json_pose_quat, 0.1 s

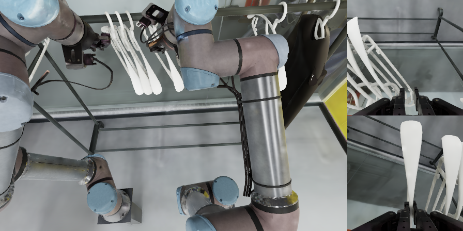R 375 -38 1205, 59 24 -77, -36 93 0, 8. L 359 173 1239, 64 -1 -77, 1 100 0, 19. Camera -170 -48 1630, 54 -1 -84, -6 -100 -2
{"right": {"position": [0.375, -0.038, 1.205], "rotation": [0.334, -0.173, 0.924, 0.065], "gripper": 0.008}, "left": {"position": [0.359, 0.173, 1.239], "rotation": [0.339, 0.002, 0.941, -0.003], "gripper": 0.019}}

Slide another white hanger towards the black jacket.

{"right": {"position": [0.371, -0.126, 1.205], "rotation": [0.337, -0.104, 0.935, 0.040], "gripper": 0.000}, "left": {"gripper": 0.020}}
